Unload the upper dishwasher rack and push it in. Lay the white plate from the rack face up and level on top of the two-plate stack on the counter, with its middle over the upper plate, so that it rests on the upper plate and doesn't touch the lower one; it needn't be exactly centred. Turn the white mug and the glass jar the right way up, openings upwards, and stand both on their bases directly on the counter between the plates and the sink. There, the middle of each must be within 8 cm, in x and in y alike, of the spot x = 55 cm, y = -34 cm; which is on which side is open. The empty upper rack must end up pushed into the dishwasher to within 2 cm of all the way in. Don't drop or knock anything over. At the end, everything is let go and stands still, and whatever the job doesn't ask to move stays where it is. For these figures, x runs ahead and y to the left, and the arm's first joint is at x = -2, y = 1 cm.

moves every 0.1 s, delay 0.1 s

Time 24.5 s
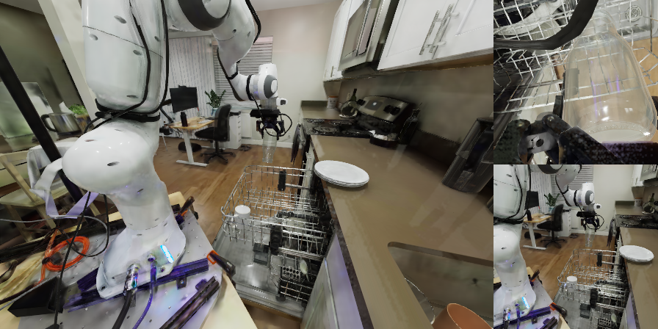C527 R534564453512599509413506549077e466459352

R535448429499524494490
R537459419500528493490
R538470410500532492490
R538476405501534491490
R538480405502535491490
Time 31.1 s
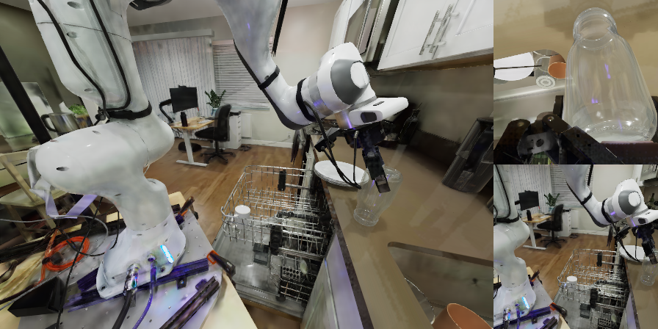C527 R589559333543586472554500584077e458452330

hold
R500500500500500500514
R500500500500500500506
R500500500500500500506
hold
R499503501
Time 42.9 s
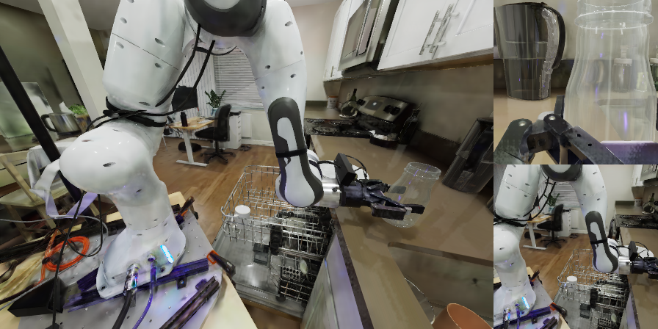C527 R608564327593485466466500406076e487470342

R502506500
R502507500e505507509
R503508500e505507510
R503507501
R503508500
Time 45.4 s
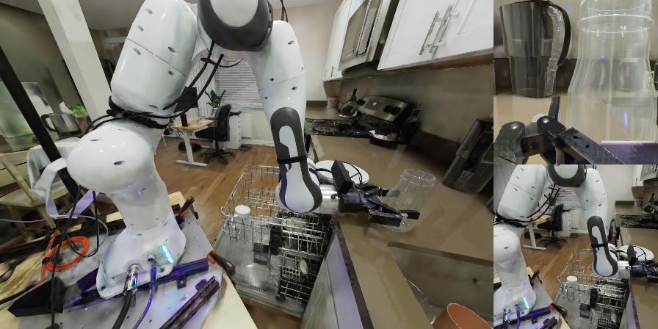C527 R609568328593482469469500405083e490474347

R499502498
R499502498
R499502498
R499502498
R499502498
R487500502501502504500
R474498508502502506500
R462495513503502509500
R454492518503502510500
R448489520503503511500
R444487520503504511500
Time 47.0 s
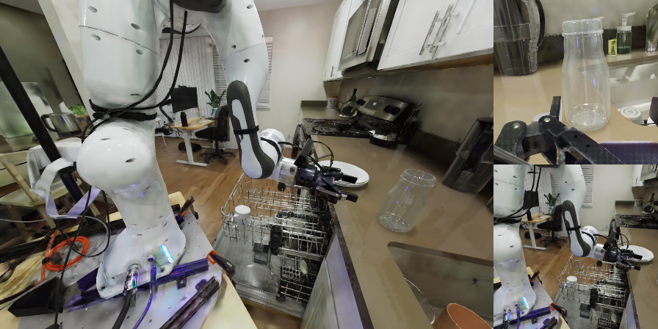C527 R578565341586504449449511415079e468459347

R420490534513524507500
R429500534514526507493
R436510536514528507495
R445521540516531507492
R452530543516533508495
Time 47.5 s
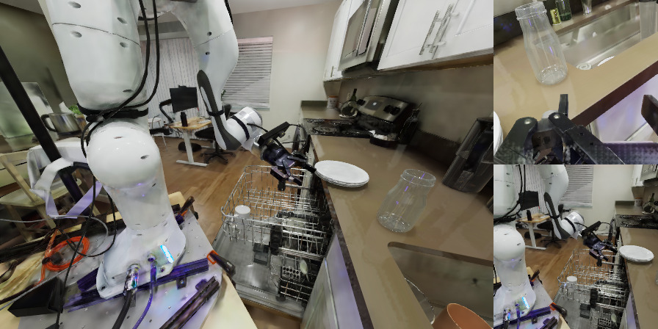C527 R548566356564527427423524441069e455454350

R456538546517535509492
R458543548517536508495
R458546549517536508492
R457547550517536508495
R456546550517536509492
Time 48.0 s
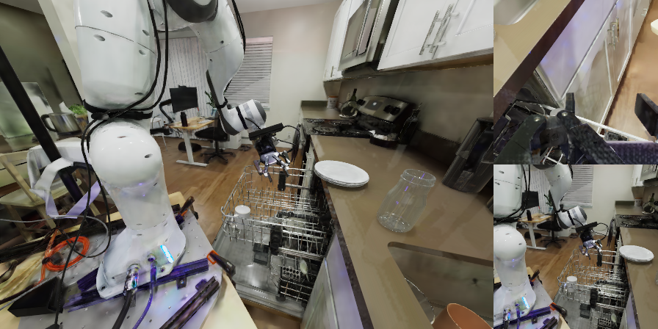C527 R529579373525554420404525487057e461459357

R456545550517536509495
R457545550518536509492
R458546549519535509495
R459547543518532508492
R460548536516529507500
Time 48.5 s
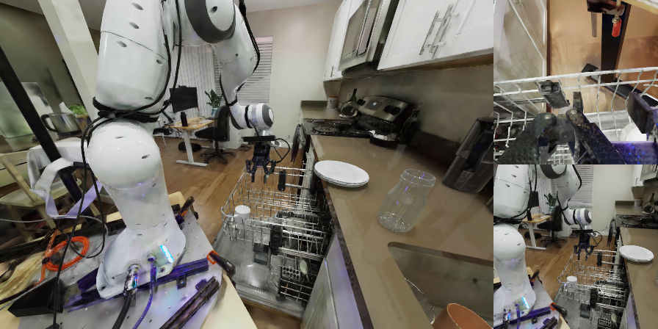C527 R511595392484574435408512537045e469465363

R462549525513524506500
R461550516511520506500e515511504
R461552505509516505500e513511504
R462552497507513504500
R464552490506510503500
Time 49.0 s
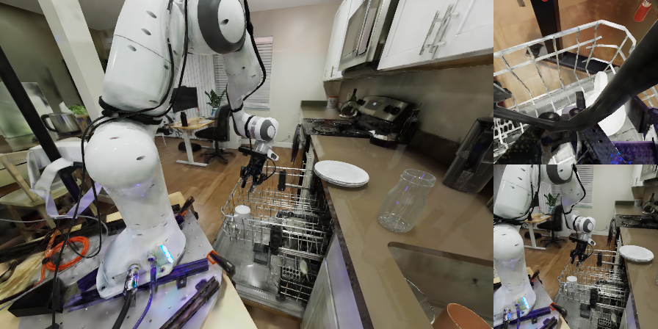C527 R498613402463583457422498563041e475469364

R465552487505509503500
R475536488503506503500
R484522491502504502500
R492509495
R496502498
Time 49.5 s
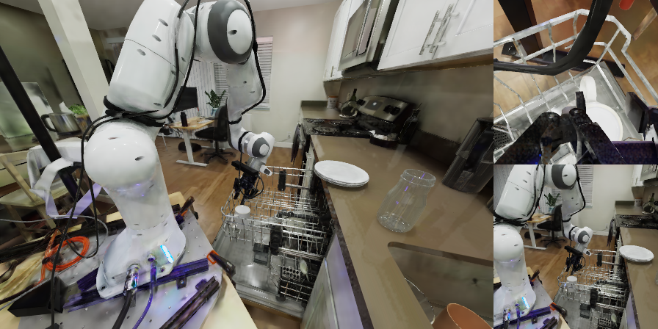C527 R489627399458584466429493570041e479473365

R496500498
R495500497
R495500497
R495500497
R495500497
R495500497
R495500497
R496500498
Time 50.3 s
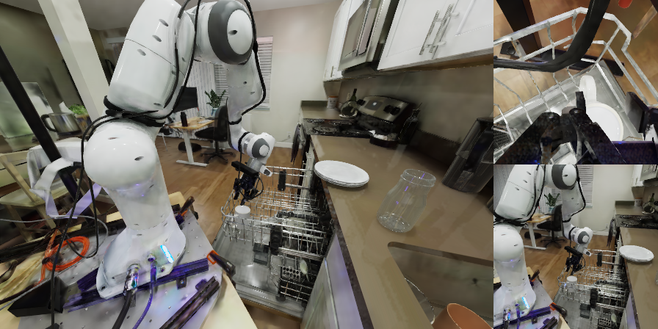C527 R489628399458584466429493571041e479473365

R497499499
hold
hold
hold
R497510498500499501495
R494520495500498500495
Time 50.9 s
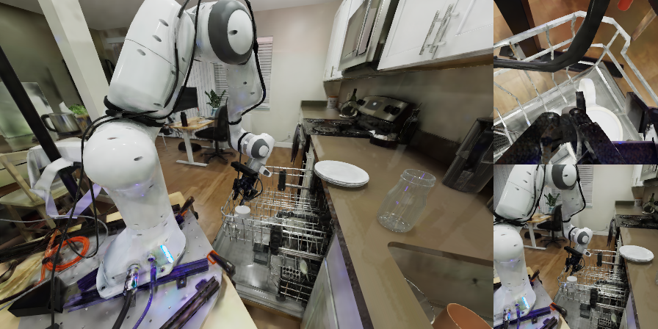C527 R488628398457584466430492571040e479473365

R491531492
R490538490
R492540489
R495537490
R498533491499497499500
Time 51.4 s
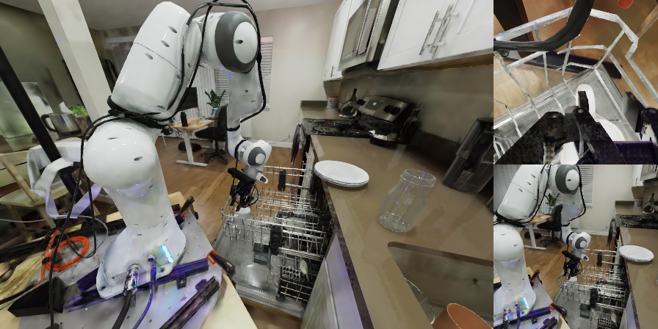C527 R484636396456584467430491571036e482477367

R502524493499497499500
R503520494499497498500
R504517495499497498500
R504516495499497498500
R503516494498497498500
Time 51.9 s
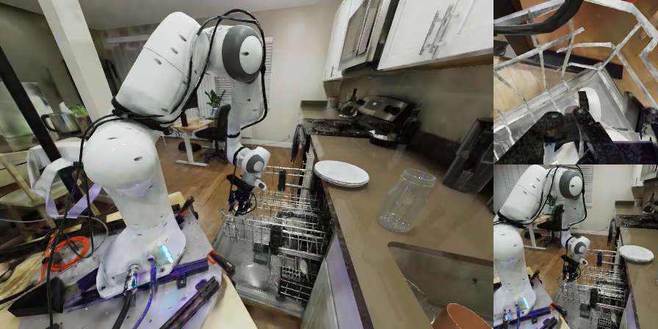C527 R482643395456584468430490571036e485481369

R502517494498496498500
R502517494498496498500
R502517494498497498500
R504514495498497498464
R505511496498497498464
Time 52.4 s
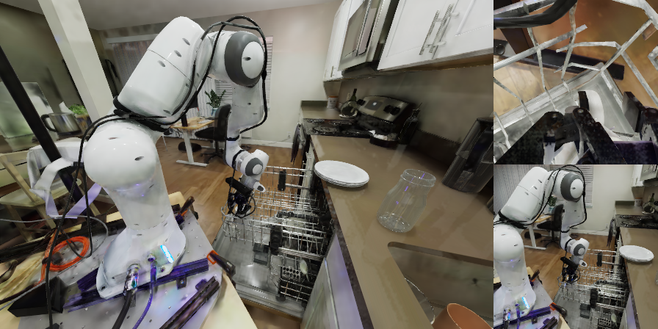C527 R481646394456584468429490570034e486484370

R506508496498497498467
R506507497498497498476
R506507497498497498484
R506507497498497498484
R506507497498497498484
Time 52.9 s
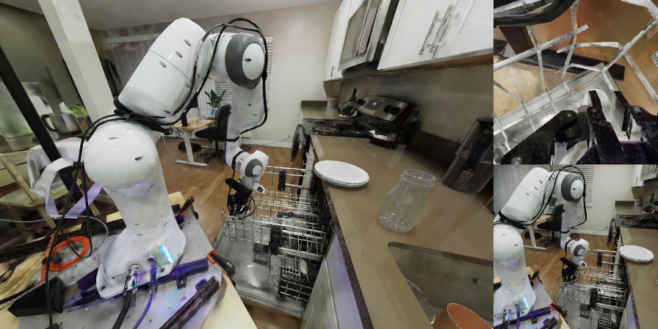C527 R481647393456584468429490570015e487484370

R506507498498498498490
R506507498
R506507498
R506507498
R506507498
R506507498
R506507498
R506507498
R506507498
R506507498
R506507498
R506507498
R507495499
R507484500
R508465502
R509447504
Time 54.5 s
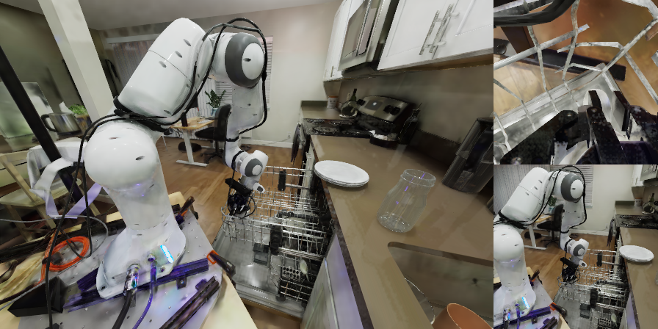C527 R481647394457584467429490569015e486483370

R508426504
R506412504
R504405501
R504403498499501500490
R510405490500505500490
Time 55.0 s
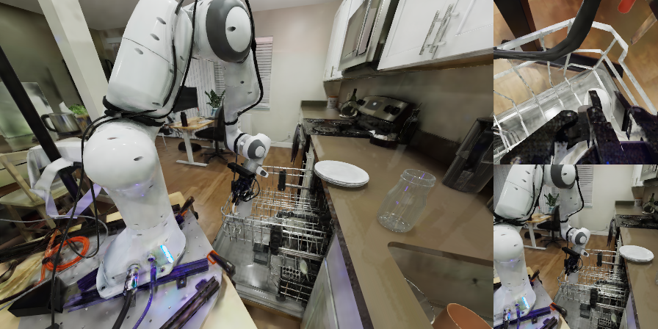C527 R485625398459585466428493569015e476470363

R516407483501509500490
R527410473502515499490
R534412467502520499490
R539413463503523498490
R540414462503524498490
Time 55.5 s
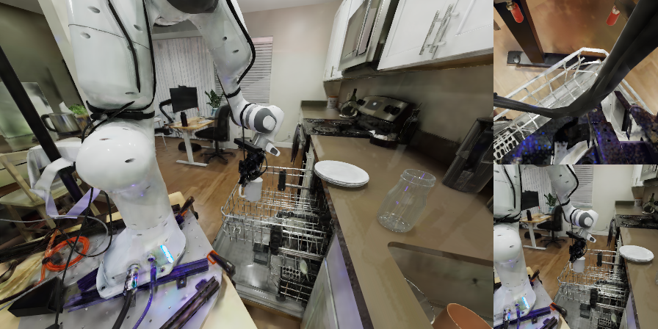C527 R496596392456586474441494581015e461456350

R542418464504525498490
R544421467504526498490
R549428470504527498490
R553435472503528498490
R559445473503530498490
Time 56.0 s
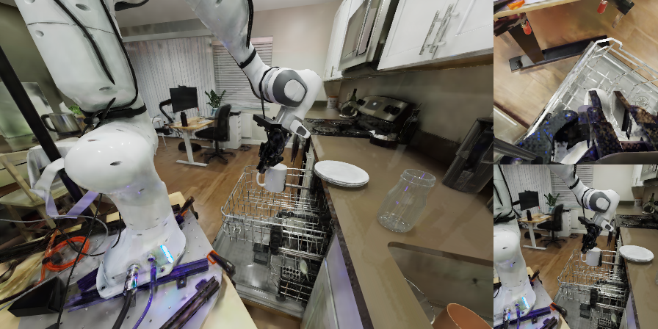C527 R514570378456590493470493595015e450451338

R564452474503531498490
R569460474503532498490
R574466474503532499490
R578472474504532500490
R580476475504532500490
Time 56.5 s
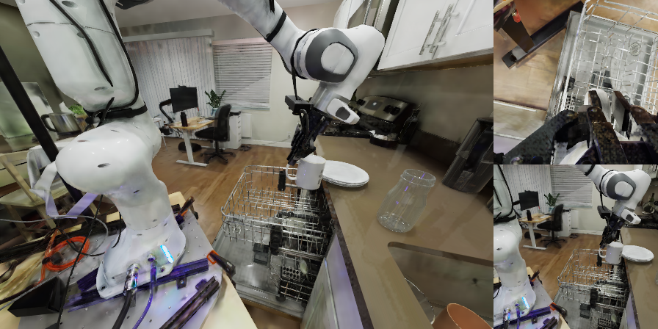C527 R539556365465593513509490599015e452451334

R574485479503527501490
R567493483503523501490
R553507491502515501490
R543518498502510502490
R535527502501505501490
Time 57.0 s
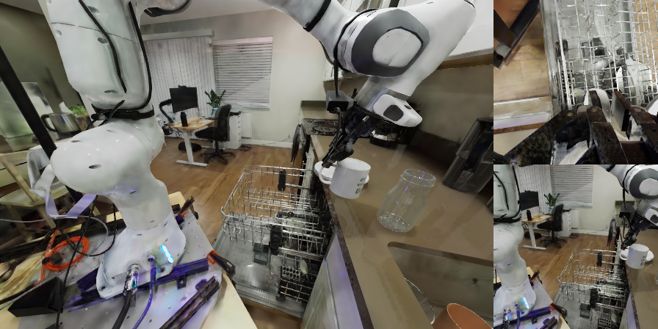C527 R560554356473593525538486592015e464455332

R531532504501503501490
R524522504
R518510504
R513498503
R511492503
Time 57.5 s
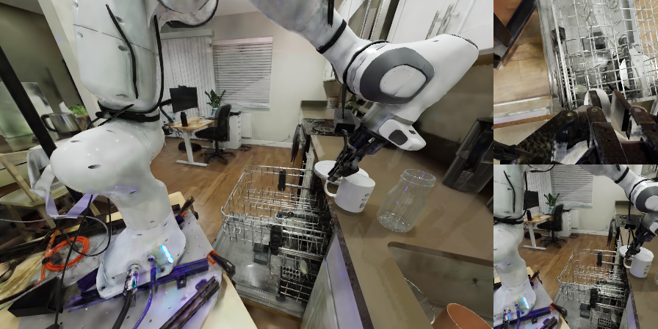C527 R567566356472592526542487590015e474460333

R508491502
R504493502
R502495501
R501496501
R501496501
R501496501
R501496501
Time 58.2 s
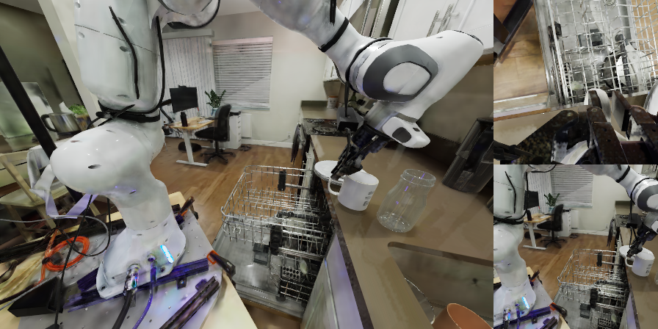C527 R570564356473593527542486590015e475460333

R500497500
R499498500
hold
hold
hold
hold
